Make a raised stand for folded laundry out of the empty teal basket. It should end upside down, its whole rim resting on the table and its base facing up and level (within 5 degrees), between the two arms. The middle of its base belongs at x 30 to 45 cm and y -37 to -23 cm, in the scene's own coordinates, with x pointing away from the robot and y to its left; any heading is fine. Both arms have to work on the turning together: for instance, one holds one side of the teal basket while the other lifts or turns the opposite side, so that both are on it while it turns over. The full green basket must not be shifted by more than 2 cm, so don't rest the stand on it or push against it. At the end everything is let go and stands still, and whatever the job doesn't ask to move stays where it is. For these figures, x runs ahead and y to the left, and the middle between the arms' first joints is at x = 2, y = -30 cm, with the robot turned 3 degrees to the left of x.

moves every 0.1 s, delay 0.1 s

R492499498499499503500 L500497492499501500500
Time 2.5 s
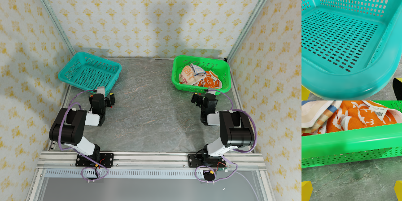C560 R587723388517548586597509475094 L427721389485544589599505515093

R484499496499497505500 L501494483497502499500
R471497493498495510500 L500486473493505499500
R460493491498494513500 L499477469490507498500
R463493491498495513500 L498482474489507498500
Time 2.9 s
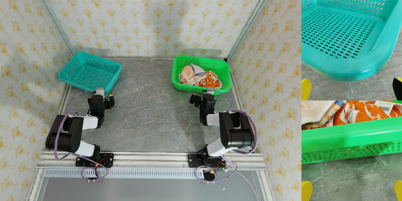C560 R584724387515550585597511477094 L427720385486546588599505514093

R461495491497494515500 L496489478483508499500
R460497492496494516500 L495490485480510499500
R454495493496493517500 L493479490481512498500
R451491496497493518500 L492471496483513498495
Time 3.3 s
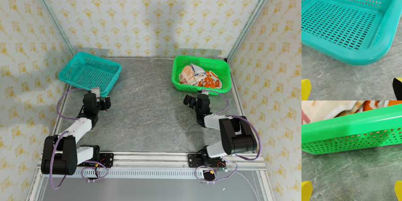C560 R573723384503553585596521483094 L425714378491556583600503509093

R450486500497493519500 L493472500482514498495
R450482504498494520500 L494475503481515497493
R449481506499494520500 L494480507480515497493
R449483506498494520500 L493483509480515496493
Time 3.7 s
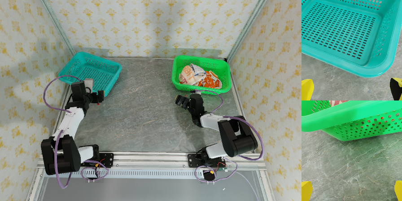C560 R556722382486556581592537490094 L419702382500568574600501500085

R449486505497493519500 L493482511481515496493
R463491505496495514500 L497487505486512497493
R462492505496495514495 L498489506486512497493
R459492507496494515495 L498490508485512496493
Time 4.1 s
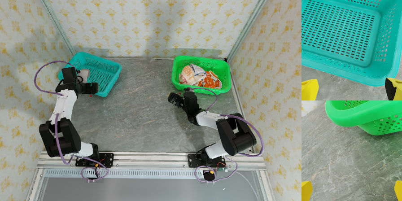C560 R543719383473554579586551495093 L415697388508578562599497490075

R450491508496493517495 L492486517484513496493
R461490507497494514500 L495489510488510497493
R460486509498494515493 L498494505487510496493
R457484512499494516493 L500498504484511495495
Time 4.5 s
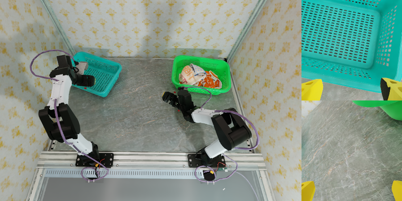C560 R533719384463555575580560496087 L411693395514585551598494483064

R447483513499492518500 L497497513483512495500
R458484510500494515500 L498500506486509496500
R458482511501494516495 L503505496486509495500
R455481514501494517495 L505507492486509495500
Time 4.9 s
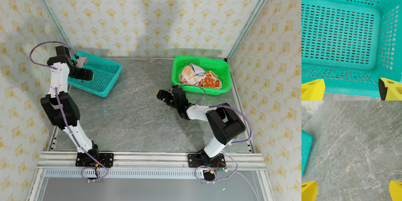C560 R523719386453554570574567498082 L409693403518589542597491476061

R446481516500492519495 L504507498485509495500
R457482512501493516500 L504507497488507496500
R458480512501493516494 L506508492489506496500
R455480513500493517495 L508506488490506496500
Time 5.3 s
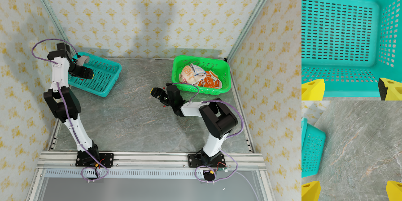C560 R511717389443549566565576499074 L409696405522593530595486471061

R446481516500491519500 L507504492492506496500
R457483511501492516500 L506504494494505496500
R458483510500492516500 L506503493494504496500
R456483512500492517500 L506501493495503496500
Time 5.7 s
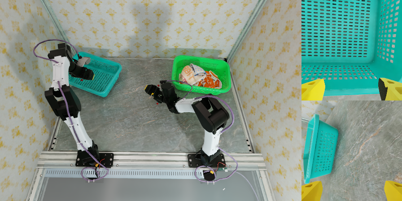C560 R500716393434543562555584500071 L409697404524594525594484470061

R447481516500491520500 L506499494497503497500
R444483515499490521500 L506499494497502497500
R445484513499490521500 L506499494497502497500
R447483513499490521500 L505499495497502497500
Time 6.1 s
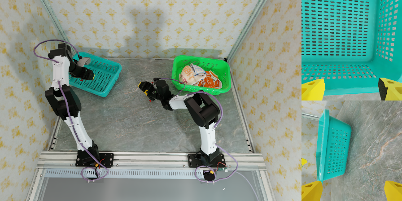C560 R487715398425534557542591501071 L409697403525594523594483469061

R448483513499489521500 L504500497498502498500
R449484512499489521500 L503501498
R452486511499490520500 L501501498
R464488505499491515500
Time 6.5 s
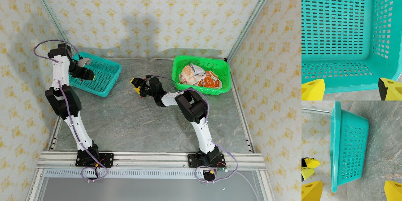C560 R473714404417522551526597501071 L410697402527594521593480468061

R469489502499492514500
R473488502500493513500
R472489504501493512500
R475493502501493511500
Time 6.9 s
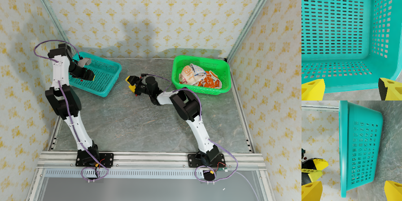C560 R466713407413515547516599499071 L410697402527594521592480468061

R478494500501494509500
R482494499501494508500
R483494499501495507500
R483493499501495507500
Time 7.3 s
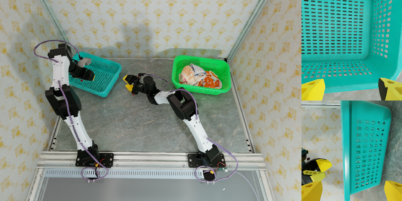C560 R461713409411509544509600498071 L410697402527594521592480468061

R483495499501495507500
R483496498501495507500
R485497497502495506500
R488497496502496505500
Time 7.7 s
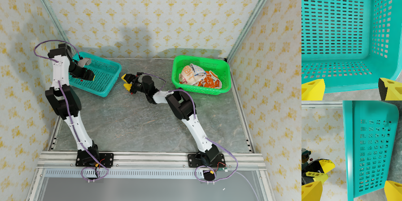C560 R458713410410506542505600497071 L410697402527594521592480468061

R491496496502496504500
R491495496503496504500
R492495496503497504500
R492495496503497504500
